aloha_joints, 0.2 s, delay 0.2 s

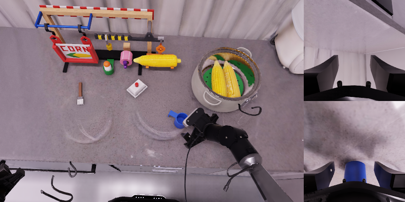R joints 12 94 -58 29 37 -55, 353 -164 35, 35 34 -87, -72 69 -2, 78. L joints 40 33 -36 0 43 1, 159 437 171, 62 53 -58, -64 77 1, 52. Camera 139 0 772, 40 -1 -91, 3 -100 2
[0.701, 0.581, -0.632, -0.007, 0.753, 0.023, 0.61, 0.207, 1.639, -1.004, 0.506, 0.646, -0.964, 0.91]

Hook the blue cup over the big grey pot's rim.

[0.701, 0.581, -0.632, -0.007, 0.753, 0.023, 0.61, 0.209, 1.670, -1.013, 0.533, 0.666, -0.969, 0.91]
